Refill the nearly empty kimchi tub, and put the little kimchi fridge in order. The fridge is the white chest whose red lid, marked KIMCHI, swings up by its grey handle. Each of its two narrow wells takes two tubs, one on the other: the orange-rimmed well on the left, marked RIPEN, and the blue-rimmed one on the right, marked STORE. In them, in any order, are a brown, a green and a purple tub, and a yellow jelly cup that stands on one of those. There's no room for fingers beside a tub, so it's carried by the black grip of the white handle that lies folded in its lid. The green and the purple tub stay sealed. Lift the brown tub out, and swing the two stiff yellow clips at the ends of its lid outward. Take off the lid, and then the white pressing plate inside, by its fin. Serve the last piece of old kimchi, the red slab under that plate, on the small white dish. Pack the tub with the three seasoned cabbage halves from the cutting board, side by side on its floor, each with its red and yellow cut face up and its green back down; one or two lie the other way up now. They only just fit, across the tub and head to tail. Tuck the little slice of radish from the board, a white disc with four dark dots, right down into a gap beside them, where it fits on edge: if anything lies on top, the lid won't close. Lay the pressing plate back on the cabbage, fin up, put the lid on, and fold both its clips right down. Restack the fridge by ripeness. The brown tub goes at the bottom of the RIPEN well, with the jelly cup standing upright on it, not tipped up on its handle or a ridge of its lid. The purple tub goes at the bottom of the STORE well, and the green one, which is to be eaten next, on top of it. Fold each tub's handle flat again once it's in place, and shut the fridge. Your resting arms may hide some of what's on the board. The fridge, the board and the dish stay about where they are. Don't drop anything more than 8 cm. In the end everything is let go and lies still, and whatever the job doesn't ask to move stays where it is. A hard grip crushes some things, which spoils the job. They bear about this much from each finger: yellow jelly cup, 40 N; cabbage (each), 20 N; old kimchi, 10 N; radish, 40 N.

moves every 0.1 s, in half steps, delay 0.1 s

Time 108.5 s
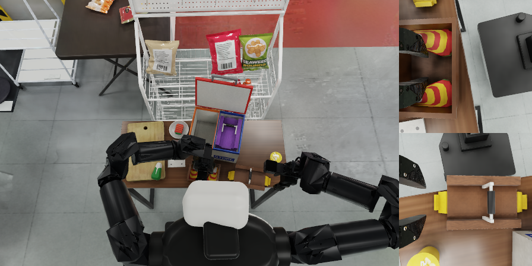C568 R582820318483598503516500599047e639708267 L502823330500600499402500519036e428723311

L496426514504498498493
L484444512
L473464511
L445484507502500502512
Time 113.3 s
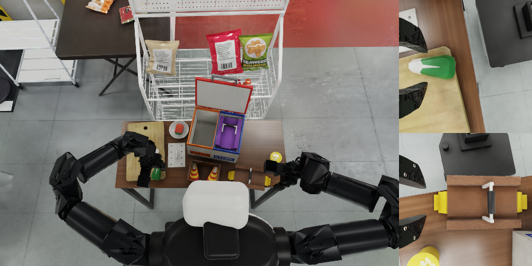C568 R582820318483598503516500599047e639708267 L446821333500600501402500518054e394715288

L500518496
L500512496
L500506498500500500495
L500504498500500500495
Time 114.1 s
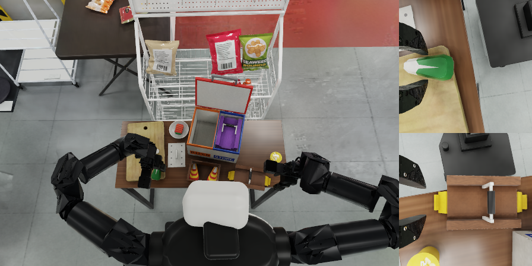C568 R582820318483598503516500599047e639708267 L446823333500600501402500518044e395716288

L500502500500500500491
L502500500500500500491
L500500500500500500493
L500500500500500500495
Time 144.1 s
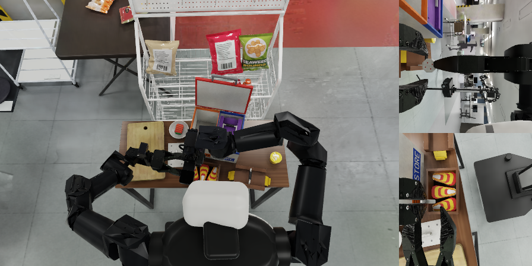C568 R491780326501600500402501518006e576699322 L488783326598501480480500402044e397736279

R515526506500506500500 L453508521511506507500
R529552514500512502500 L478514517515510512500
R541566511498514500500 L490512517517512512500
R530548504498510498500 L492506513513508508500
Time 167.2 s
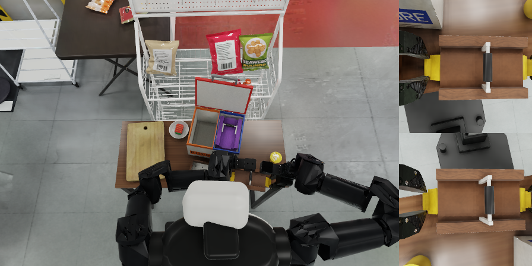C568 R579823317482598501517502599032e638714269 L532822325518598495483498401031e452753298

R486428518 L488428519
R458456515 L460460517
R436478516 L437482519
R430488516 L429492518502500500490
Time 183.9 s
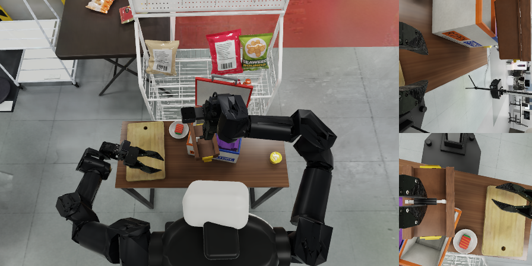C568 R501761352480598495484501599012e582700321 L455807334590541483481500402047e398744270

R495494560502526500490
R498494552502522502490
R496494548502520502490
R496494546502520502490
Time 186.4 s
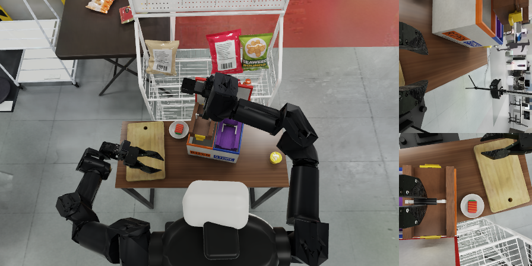C568 R501762374479598504519500598012e570700323 L455807334590541483481500402047e398744270

R506530501
R504548497
R500554496
R499554494
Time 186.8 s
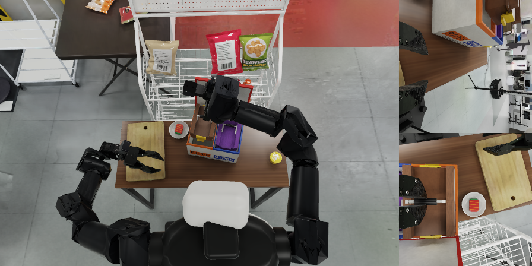C568 R502768375479598505520500598012e570703323 L455807334590541483481500402047e398744270

R498554496
R498554496
R498556496e500522498
R498556496e498520498
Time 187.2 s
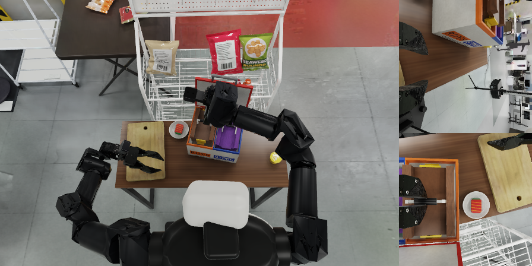C568 R501778375479598504520500598012e571710322 L455807334590541483481500402047e398744270

R504554498
R503558494
R501558494
R501554494
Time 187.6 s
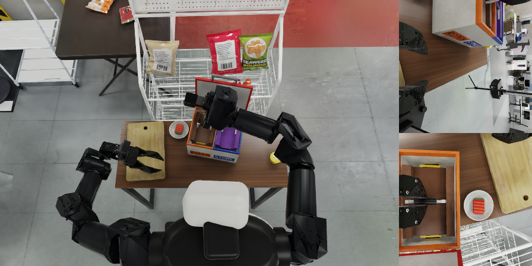C568 R502789375479598505520500598012e571715322 L455807334590541483481500402047e398744270

R499548494
R498536496
R497530496
R498526496
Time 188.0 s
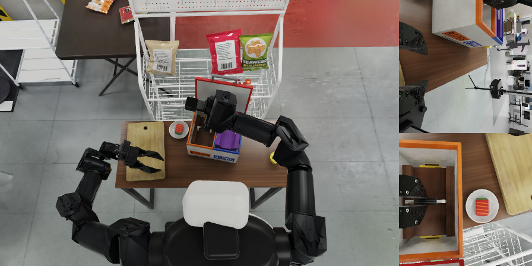C568 R502797375479598504520500598012e570719321 L455807334590541483481500402047e398744270

R499524494e498500500
R498520496e498496502
R502512500
R502512500
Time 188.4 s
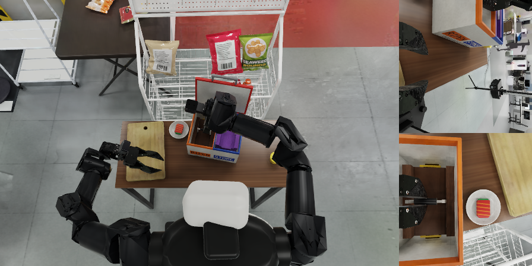C568 R501801375479598504520500598012e570720320 L455807334590541483481500402047e398744270

R498516496
R498520496
R499514494
R498508496
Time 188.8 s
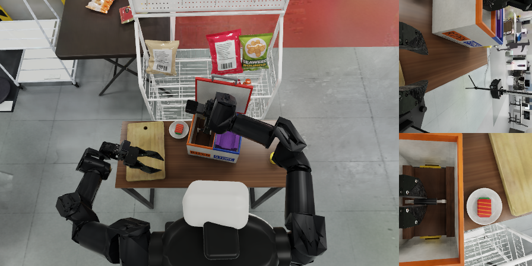C568 R501803375479598504520500598012e570721320 L455807334590541483481500402047e398744270

R498506496
R498506496
R498504496
R500504496
R500504496
R500504496
R500504496
R500504498
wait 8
R503506512508498497490
R507508529519498494490
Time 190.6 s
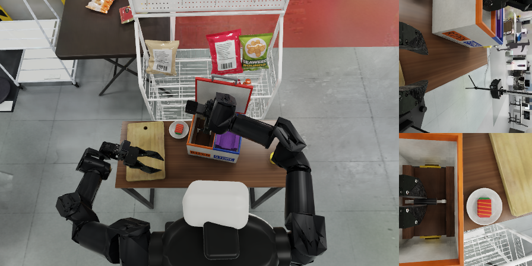C568 R501803376479598506519499598012e569722320 L455807334590541483481500402047e398744270

R507518529519500496490
R506522521512500497490
R505518513508500499490
R503518506
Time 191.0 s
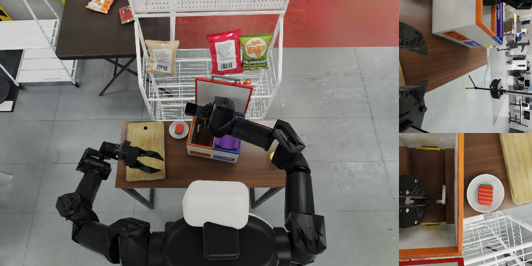C568 R502806382482597517518486597012e570724319 L455807334590541483481500402047e398744270

R502516502502500498490
R504516502
R502516502502500498490
R502516500
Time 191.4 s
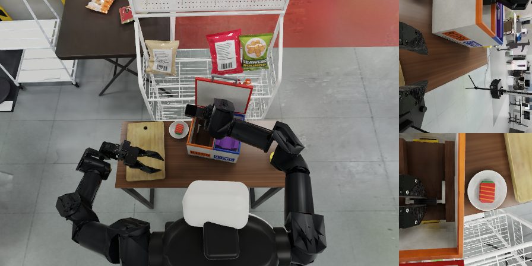C568 R503809383483596520518483597012e569726319 L455807334590541483481500402047e398744270

R502516500
R502510500
R502504500500502500517
R502502500500502500517
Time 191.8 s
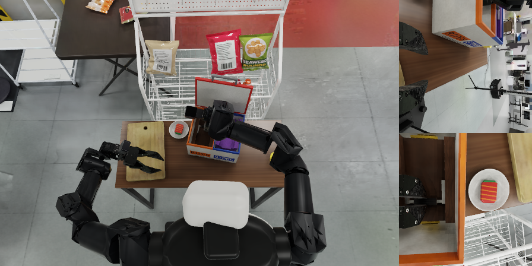C568 R503811383483596520518483597013e569727318 L455807334590541483481500402047e398744270

R502500498500502500514e504492502
R502502496500500500507e504492502
R504502498
R504502500
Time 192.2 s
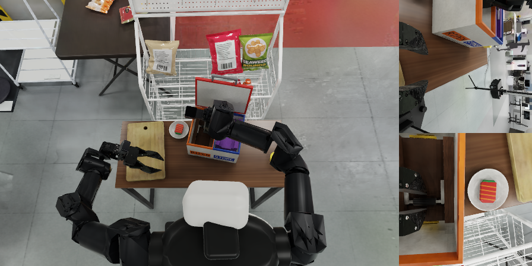C568 R502811383483596521518482597027e569727319 L455807334590541483481500402047e398744270

hold
hold
hold
hold
hold
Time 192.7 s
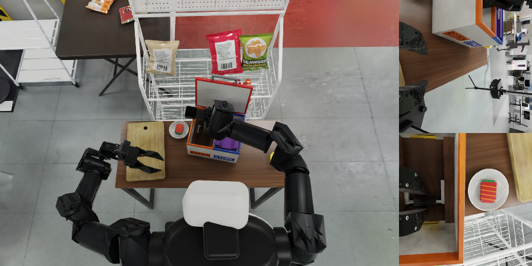C568 R502811383483596521518482597027e569726319 L455807334590541483481500402047e398744270

hold
R502460500
R502420500
R495388511
R493384511
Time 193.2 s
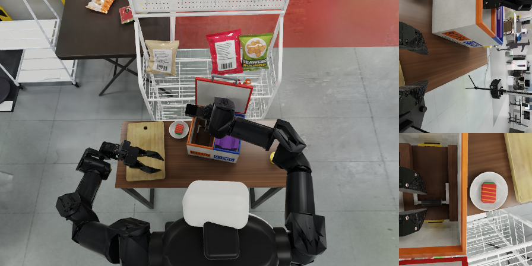C568 R504803382484597519519484597027e571722320 L455807334590541483481500402047e398744270

R497404510
R501420508502500502500
R530450500496500503500
R557468499494500503500
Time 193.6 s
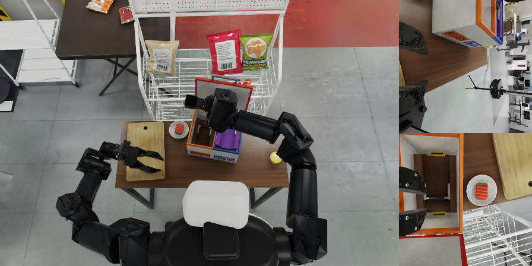C568 R505787381483597518519485597027e573713322 L455807334590541483481500402047e398744270

R555484499494500501500
R549486496494498503500
R551488492494498503500
R555490499496502502500e545472491
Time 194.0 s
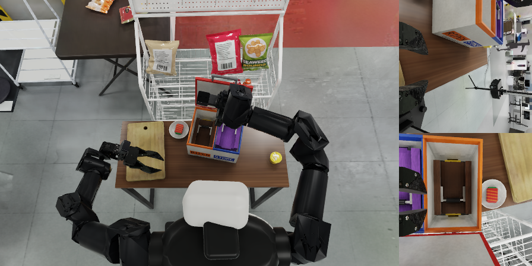C568 R517785379481598511519492598027e583709321 L455807334590541483481500402047e398744270

R533490496496498502500e531472494
R532486504498498500500
R526490501
R520492500500500502500
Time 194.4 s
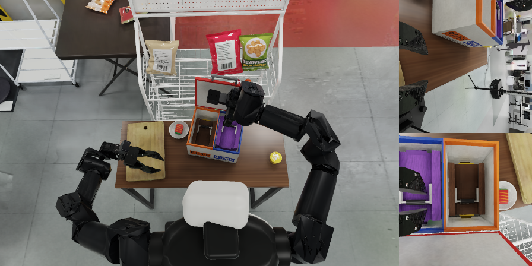C568 R525784378481598507519497598027e590706319 L455807334590541483481500402047e398744270

R514492500
R512492501498500502500
R510492501
R512490503
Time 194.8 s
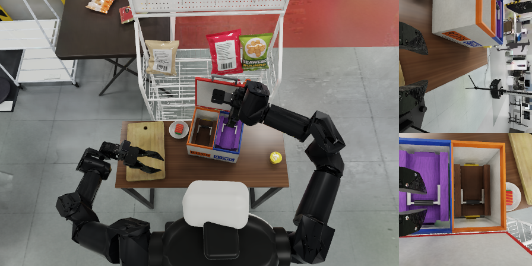C568 R528784377480598504519499598027e593705318 L455807334590541483481500402047e398744270

R514490504500498502500
R506492503
R503494506
R499492506
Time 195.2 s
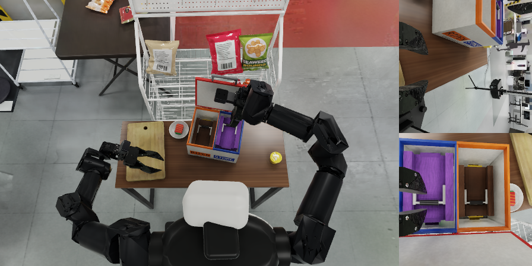C568 R531784377480598503519501598027e595704317 L455807334590541483481500402047e398744270

R497492506
R497492506
R498494504
hold
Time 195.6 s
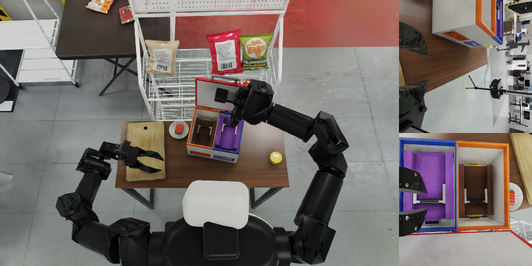C568 R531784377480598504519500598027e595704317 L455807334590541483481500402047e398744270

hold
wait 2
R500520500
R500536500
R502542496498502500500
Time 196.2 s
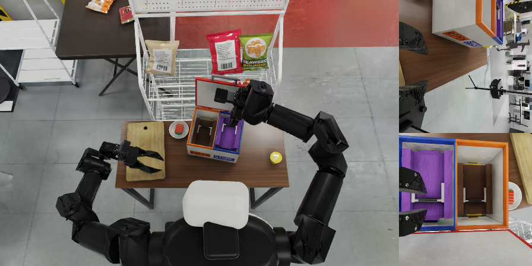C568 R530785378479598505518499598027e595705317 L455807334590541483481500402047e398744270

R502528498
R500522498
R498520500
R500520500
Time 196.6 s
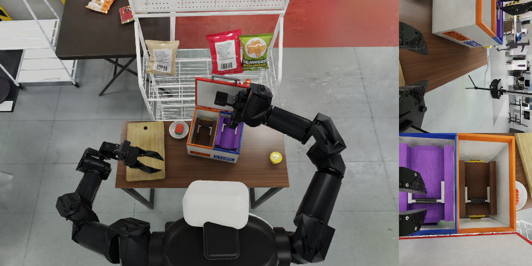C568 R531791377479598504519500598027e595708317 L455807334590541483481500402047e398744270

R500514500
R500514500
R500516500
R500518498
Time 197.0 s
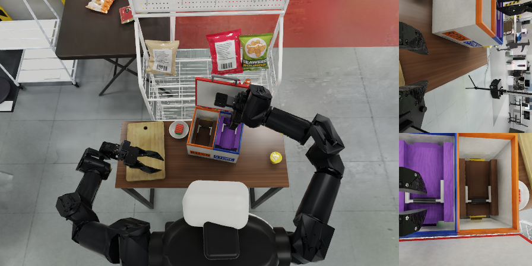C568 R531793378479598504519500598027e594709317 L455807334590541483481500402047e398744270

R500516498
R500510498500502498473
R500504500500502498473
R498506496498500500480
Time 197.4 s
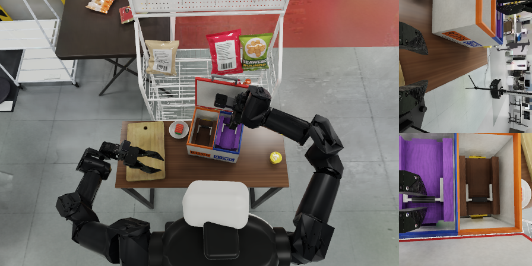C568 R531795378480598505520499598017e594710317 L455807334590541483481500402047e398744270

R500506498498498500489
R500506498500500500489
R500506498500500500489
R500506498
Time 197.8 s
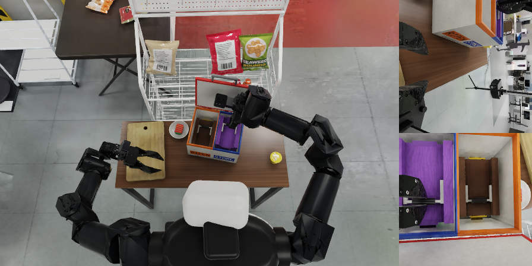C568 R531795378479598504520500598012e594710317 L455807334590541483481500402047e398744270

R500506498
R502506498
R502506498
R500506498
R500506498
R502506498
R502506498
R500506498
R500506498
R502506498
R502506498
R500506498
R501488494
R499472488
R497464477
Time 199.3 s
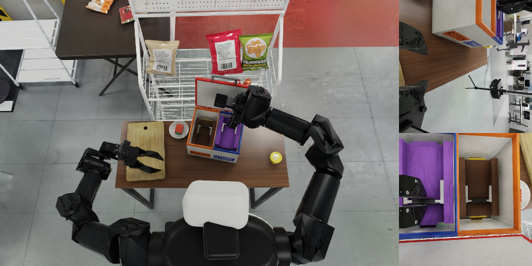C568 R531793377479598505520500598012e595710317 L455807334590541483481500402047e398744270

R493464471
R490472463
R489480458
R491476471
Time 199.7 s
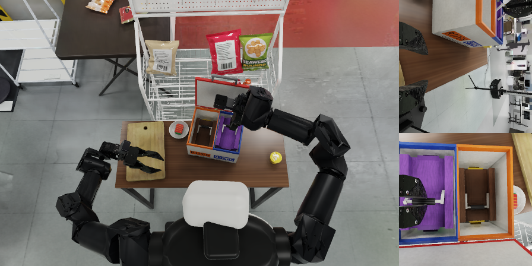C568 R530787372480598505520499598012e597707316 L455807334590541483481500402047e398744270

R495470487
R498448500
R499430506
R497424508e498442500
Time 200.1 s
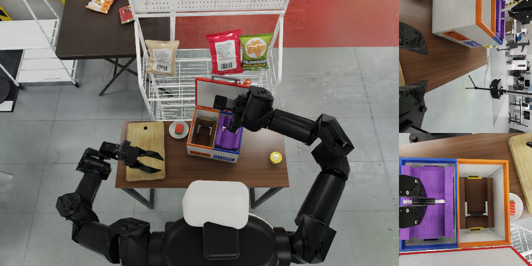C568 R529781368480598503520501598012e598704316 L455807334590541483481500402047e398744270

R497426508e496440500
R502426514
R501426508
R495438507
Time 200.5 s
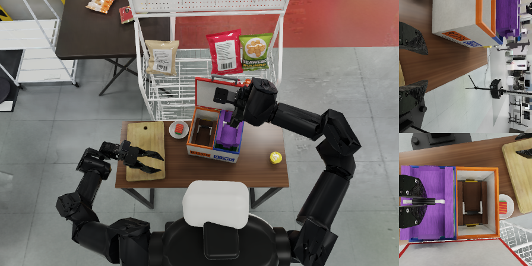C568 R529768368479598503519501598012e597694316 L455807334590541483481500402047e398744270

R489448509
R462474512
R440490517
R423498517e431488520
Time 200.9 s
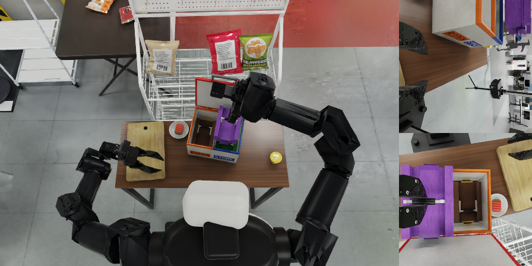C568 R525761370480598504520500598012e593690317 L455807334590541483481500402047e398744270

R448496514e450484512
R458494517
R458498517
R450500512
